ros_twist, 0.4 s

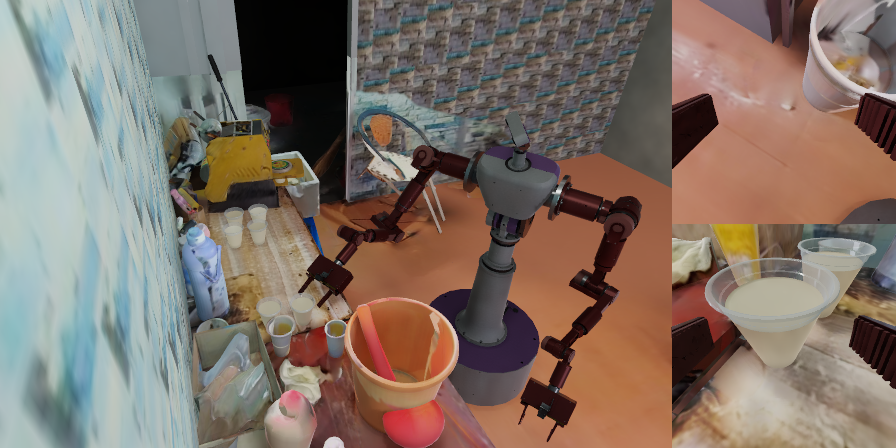R 781 -435 86, 91 -7 -42, -8 -100 0, 92. L 522 393 -263, 58 -1 -81, -1 -100 1, 92. Base. Head -55 40. Camera 1664 387 1240, -65 -51 -56, -62 78 0

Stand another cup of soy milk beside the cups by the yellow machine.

right_twist: {linear: {x: 0.111, y: -0.003, z: -0.079}, angular: {x: 0.01, y: 0.00, z: 0.02}}
right_gripper: {position: 0.086}
left_twist: {linear: {x: 0.000, y: 0.000, z: 0.000}, angular: {x: 0.00, y: 0.00, z: 0.00}}
left_gripper: {position: 0.092}
cmd_vel: {linear: {x: 0.000, y: 0.000}, angular: {z: 0.000}}
head: {pan: 0.00, tilt: 0.00}
